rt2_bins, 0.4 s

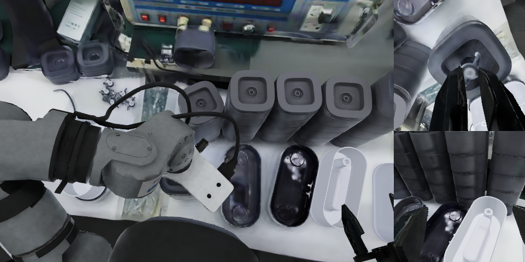R 166 -273 178, 88 39 -28, 39 -92 -6, 80. L 168 47 189, -5 -7 -100, -86 52 1, 14. Camera 105 10 708, 25 4 -97, 18 -98 0

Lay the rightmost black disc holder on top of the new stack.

0 128 128 128 128 128 128 0 128 128 128 129 128 129 220
